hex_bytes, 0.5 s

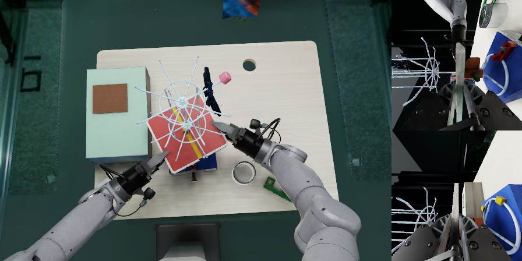R 53 1002 260, -88 1 48, 1 100 1, 12. L -88 1005 177, 77 -3 64, 2 100 1, 12. Camera 1163, 0 97 23, 100 0 0

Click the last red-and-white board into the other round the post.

7FC800803800800800FFF818806860800800800FFF
